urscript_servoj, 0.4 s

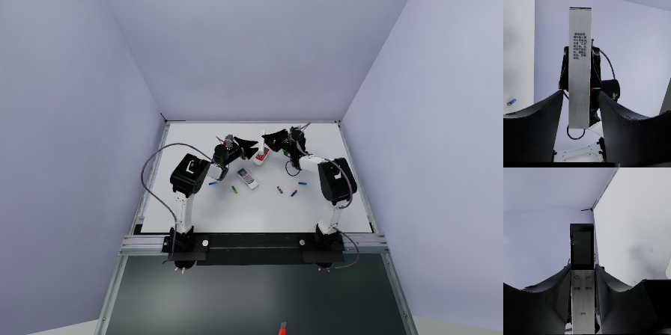R joints 17 110 62 37 -23 82, 480 -61 176, 75 63 -18, -10 -16 -98, 27. L joints -25 122 57 70 28 -104, 433 -13 175, 60 -79 7, 11 17 98, 44. Camera -171 21 957, 52 -1 -85, -1 -100 1
servoj([0.2885, 1.9219, 1.0805, 0.6436, -0.4072, 1.4265]) # right
rq_move(183) # right
servoj([-0.4415, 2.1227, 1.0002, 1.2224, 0.4908, -1.8085]) # left
rq_move(136) # left

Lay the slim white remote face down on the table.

rq_move(255) # right
servoj([-0.4454, 2.1504, 1.0382, 1.2171, 0.4884, -1.8134]) # left
